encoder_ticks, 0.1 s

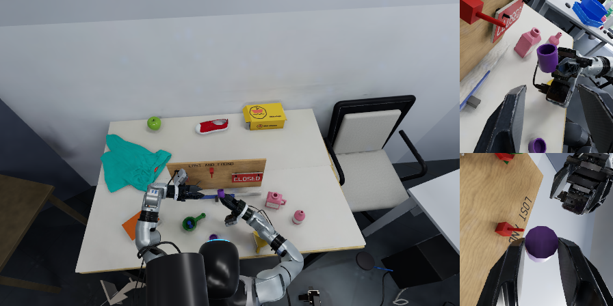R joints -40 -42 40 -4 -87 9 -27, 339 -10 204, 52 79 33, -76 26 60, 26. L joints -88 56 -40 36 -56 61 -74, 347 75 247, 8 -94 -35, -80 -26 54, 44. Camera -82 -23 1177, 55 -2 -84, -5 -100 -1
1589,1569,2502,2001,1062,2149,1738,26,1044,2688,1598,2454,1408,2747,1206,44

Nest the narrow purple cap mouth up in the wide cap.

1554,1594,2518,2027,1023,2157,1725,14,1036,2678,1590,2470,1393,2751,1216,43
